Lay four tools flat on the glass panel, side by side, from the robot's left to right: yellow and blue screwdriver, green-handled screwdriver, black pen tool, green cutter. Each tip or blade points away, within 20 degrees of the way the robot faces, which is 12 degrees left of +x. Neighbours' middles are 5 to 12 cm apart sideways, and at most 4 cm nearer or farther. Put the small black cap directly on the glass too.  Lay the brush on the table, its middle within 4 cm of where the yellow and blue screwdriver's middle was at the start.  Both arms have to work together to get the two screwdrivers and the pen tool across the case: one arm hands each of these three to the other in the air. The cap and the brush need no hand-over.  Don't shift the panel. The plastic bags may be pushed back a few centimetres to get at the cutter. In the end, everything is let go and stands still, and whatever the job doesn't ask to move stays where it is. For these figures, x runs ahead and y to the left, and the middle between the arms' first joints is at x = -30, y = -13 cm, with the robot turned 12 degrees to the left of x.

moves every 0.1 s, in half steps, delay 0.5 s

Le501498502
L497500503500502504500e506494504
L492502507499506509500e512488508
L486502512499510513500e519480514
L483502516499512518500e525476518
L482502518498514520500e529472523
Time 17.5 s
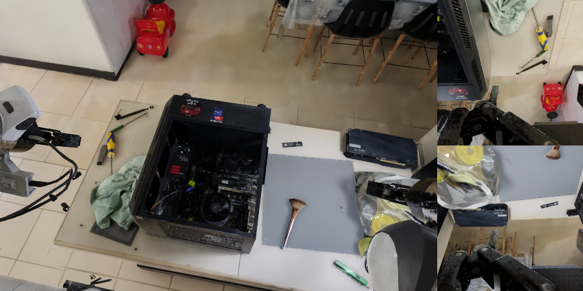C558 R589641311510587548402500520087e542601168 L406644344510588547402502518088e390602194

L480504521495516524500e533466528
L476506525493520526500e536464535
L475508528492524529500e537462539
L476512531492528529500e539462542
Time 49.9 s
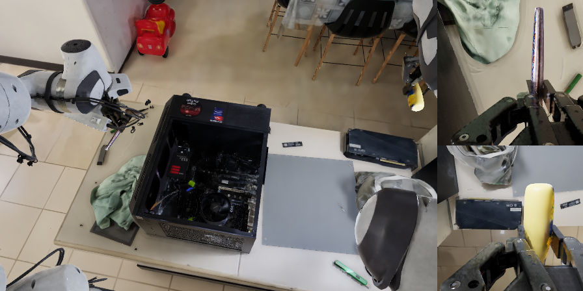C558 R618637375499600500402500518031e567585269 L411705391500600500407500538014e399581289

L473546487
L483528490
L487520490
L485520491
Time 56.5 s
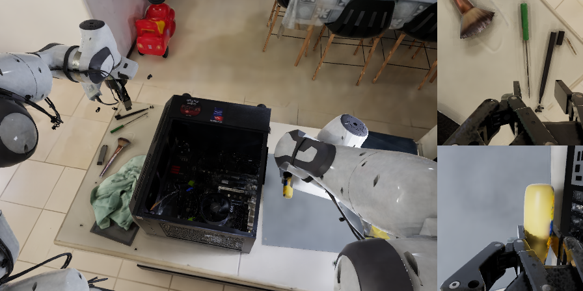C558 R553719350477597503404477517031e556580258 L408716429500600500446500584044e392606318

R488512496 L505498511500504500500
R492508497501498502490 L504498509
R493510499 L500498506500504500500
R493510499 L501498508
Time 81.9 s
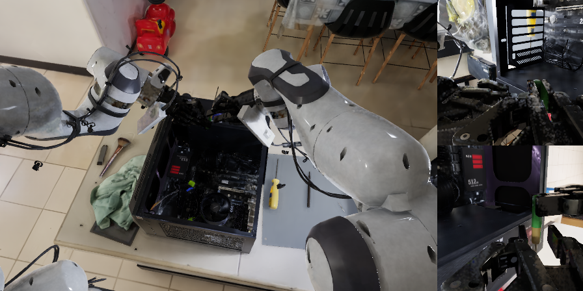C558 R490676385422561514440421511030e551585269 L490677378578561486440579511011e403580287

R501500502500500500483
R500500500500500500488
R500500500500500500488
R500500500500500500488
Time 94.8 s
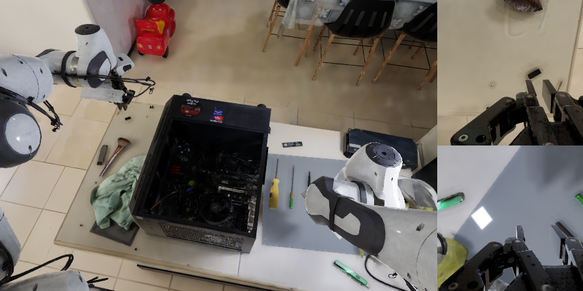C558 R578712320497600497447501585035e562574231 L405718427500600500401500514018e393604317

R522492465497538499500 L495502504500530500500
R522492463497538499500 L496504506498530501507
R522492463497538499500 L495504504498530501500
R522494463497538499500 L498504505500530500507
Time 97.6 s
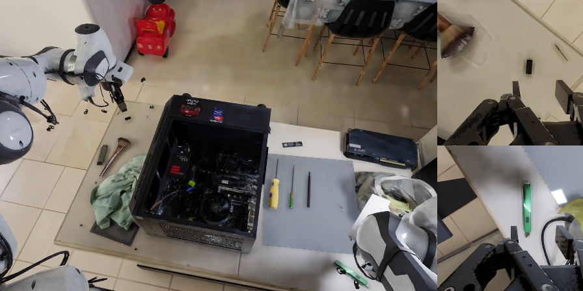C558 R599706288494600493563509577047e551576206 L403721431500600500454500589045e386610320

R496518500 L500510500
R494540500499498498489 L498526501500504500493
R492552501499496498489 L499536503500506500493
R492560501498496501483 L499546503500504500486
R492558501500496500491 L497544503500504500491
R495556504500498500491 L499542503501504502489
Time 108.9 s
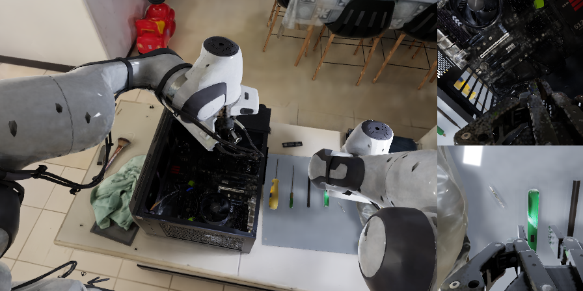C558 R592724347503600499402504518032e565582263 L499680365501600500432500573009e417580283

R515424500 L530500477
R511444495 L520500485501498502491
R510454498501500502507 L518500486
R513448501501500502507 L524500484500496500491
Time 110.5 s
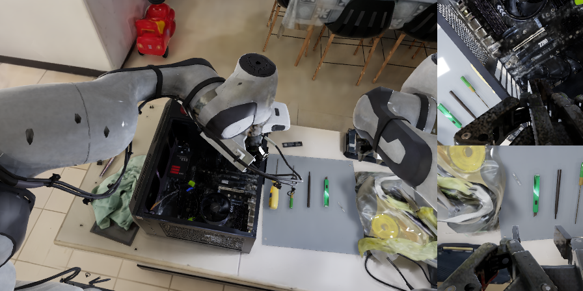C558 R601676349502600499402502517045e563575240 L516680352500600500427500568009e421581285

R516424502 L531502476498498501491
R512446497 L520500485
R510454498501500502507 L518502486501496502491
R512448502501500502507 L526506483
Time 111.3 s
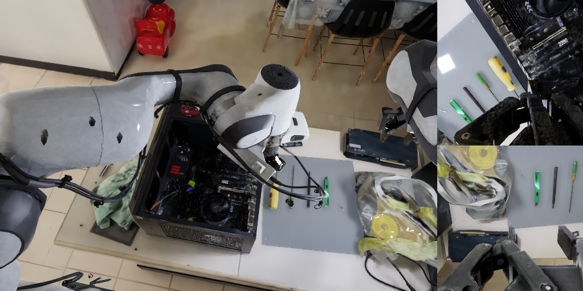C558 R606652350501600499402501518053e563574238 L525680345500600500424500565009e424583287

R503496501 L538532476500494500491
L537538479500492500491
L535538475
L532542478501496502491
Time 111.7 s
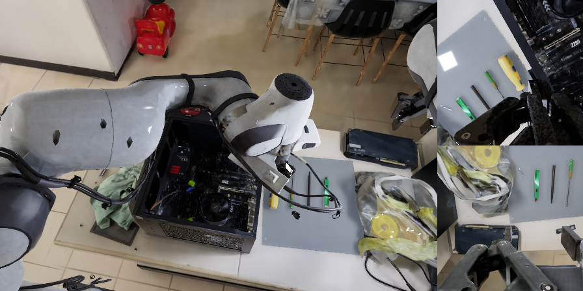C558 R608641350501600500402501518059e563574238 L532682339500600500422500562009e427584289

L527546487501492502491
L526548483
L527552482500496500491
L523550488502494499491
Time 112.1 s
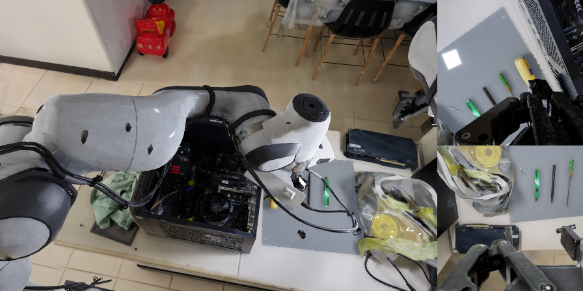C558 R609640350501600500402501518058e563574239 L540689333500600500420501559009e432588293

L521548487
L523554482500494500491
L523552487500492500491
L523548487
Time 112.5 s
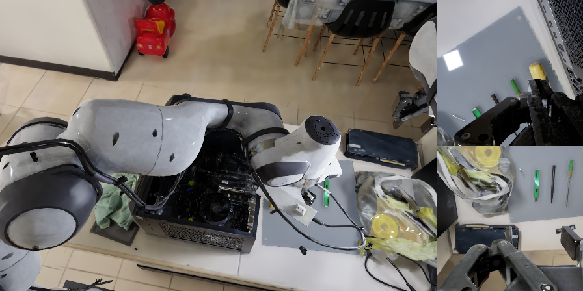C558 R609640350500600500402500518058e563574239 L546699329500600500417500556009e438593296

L524554486500496500491
L522548491500494500491
L521548487501494502491
L519542488
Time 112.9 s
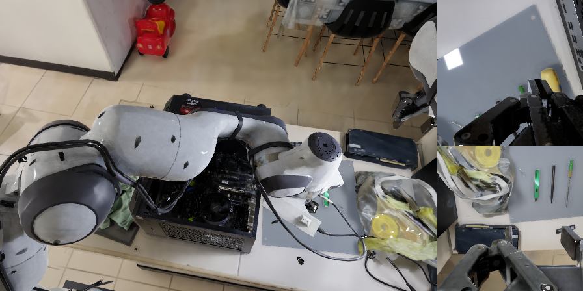C558 R609640350500600500402500518058e563574239 L550709325500600500415500552009e442598299

L515530494502496499491
L511526495
L507526495
L507520495
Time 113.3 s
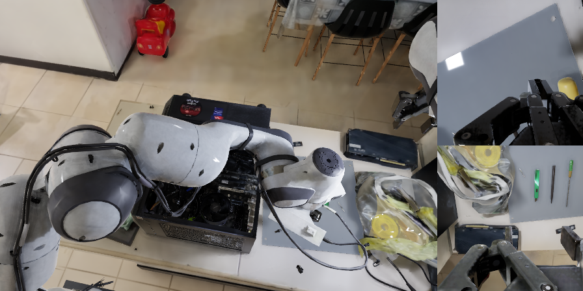C558 R609640350500600500402500518058e563574239 L555719322500600499413500549009e448603301

L509514496501498502491
L507514497
L504512498
L504512498
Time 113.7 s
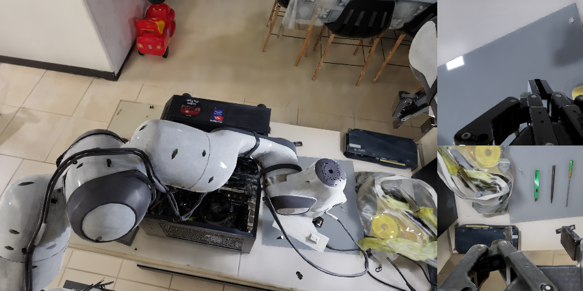C558 R609640350500600500402500518058e563574239 L557726320500600499412501547009e451607301

L506512500500498500491
L506510498
L502506499
hold
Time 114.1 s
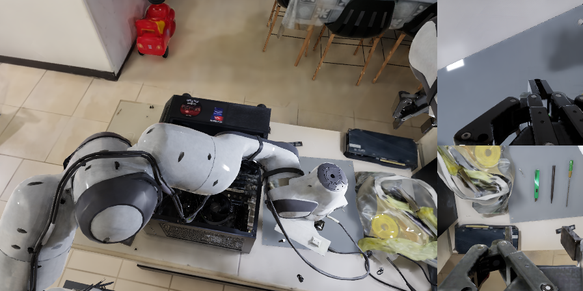C558 R609640350500600500402500518058e563574239 L559729319500600499411500546009e453609301

hold
hold
hold
hold
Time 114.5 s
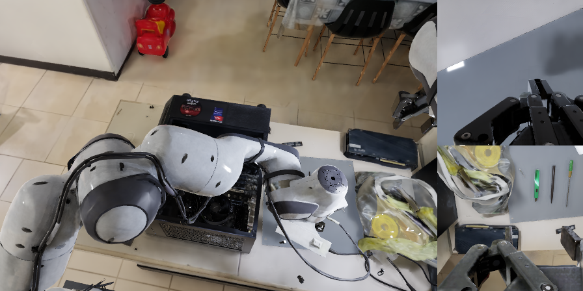C558 R609640350500600500402500518058e563574239 L559730319500600499411500546009e454611302

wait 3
L500510500
L500520500
L502536499
L502546499
L504536500
L504520500
L503504501502500499517
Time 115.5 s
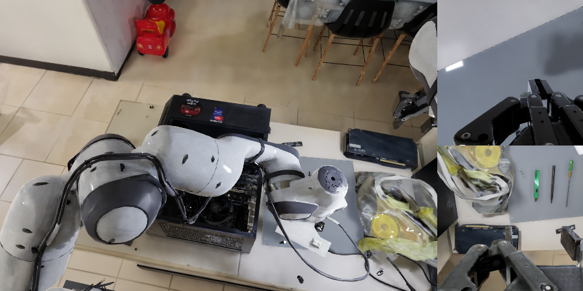C558 R609640350500600500402500518058e563574239 L559731319499600499411500546009e455611302

L501502502502500499517
L500502500500500500516
L500500500500500500507
hold
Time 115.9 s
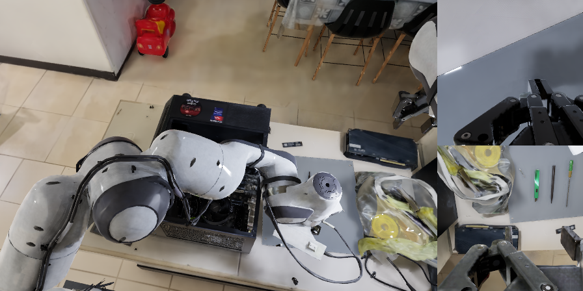C558 R609640350500600500402500518058e563574239 L559739318500600499411500546009e457615303

hold
L500492500
L500482500
L499440498
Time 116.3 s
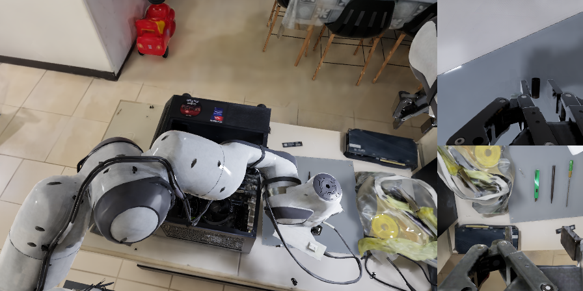C558 R609640350500600500402500518058e563574239 L559739319500600500411500546026e457615302

L498406496
L496382500
L495386498
L497412497
L498428496
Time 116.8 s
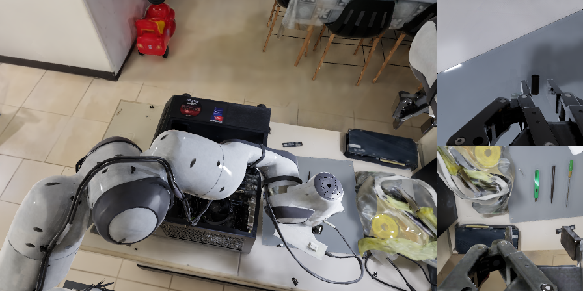C558 R609640350500600500402500518058e563574239 L560736319500600500411500546026e456613302

L501466497
L499492498
L499506498
hold
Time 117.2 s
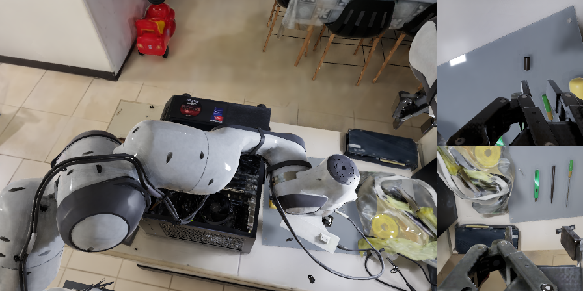C558 R609640350500600500402500518058e563574239 L560714319500600501411500546026e451603298

hold
hold
hold
hold
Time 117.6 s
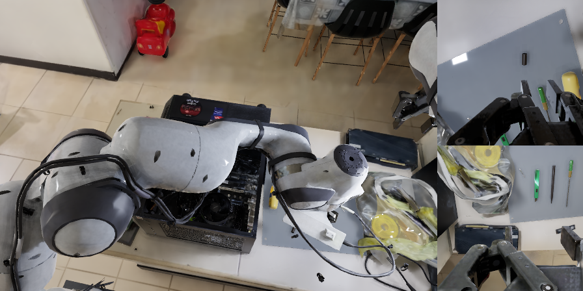C558 R609640350500600500402500518058e563574239 L559707319499600500411499546026e449600296

hold
hold
hold
hold
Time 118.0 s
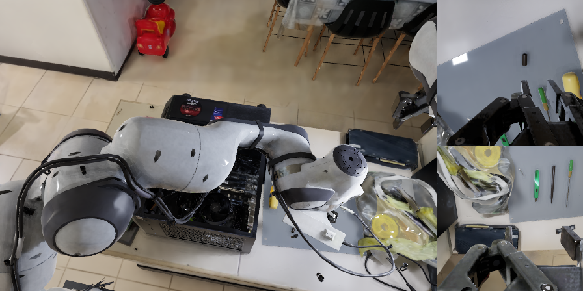C558 R609640350500600500402500518058e563574239 L559707319500600500411500546026e449600296

hold
hold
hold
hold
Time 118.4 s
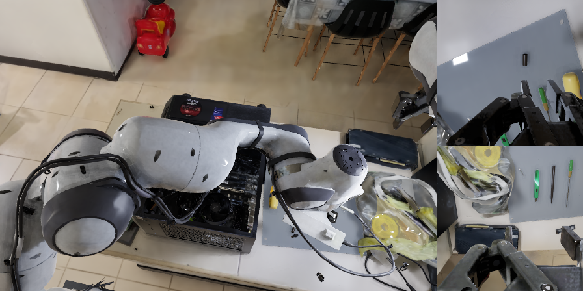C558 R609640350500600500402500518058e563574239 L559707319500600500411500546026e449600296

hold
hold
hold
hold
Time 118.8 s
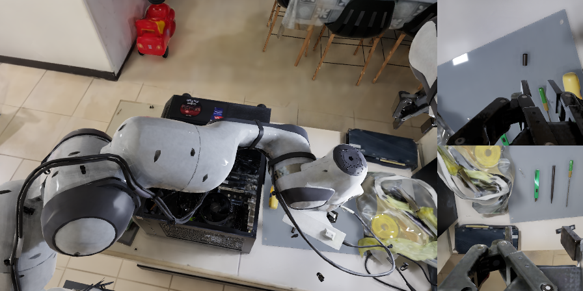C558 R609640350500600500402500518058e563574239 L559707319500600500411500546026e449600296

done
